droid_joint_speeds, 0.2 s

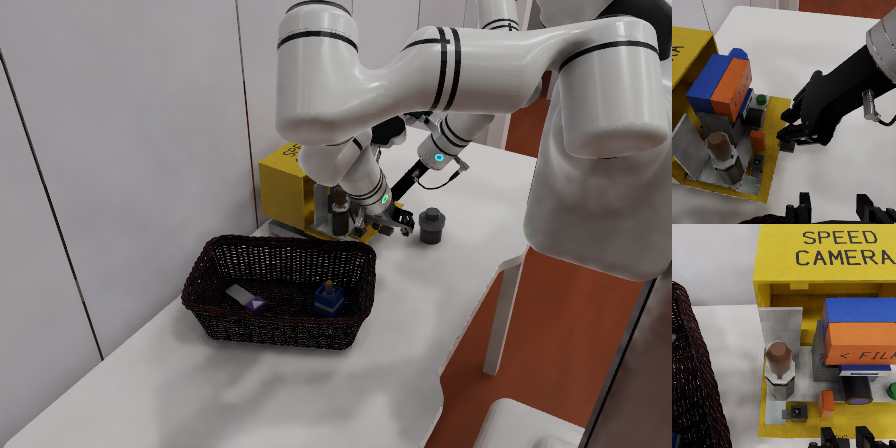R joints 90 99 7 107 40 -77 -47, 341 -58 121, 55 0 -83, 0 -100 0, 23. L joints -67 -62 -3 -101 36 -13 69, 286 40 147, 5 -62 -78, -99 -13 4, 46. Camera -50 783 731, 42 -70 -58, -86 -51 0

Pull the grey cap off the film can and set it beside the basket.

[-0.16, -0.30, -0.24, 0.48, -0.38, 0.03, 0.08, 0.63, -0.30, -0.20, 0.20, 0.00, 0.07, 0.28, -0.25, 0.29]
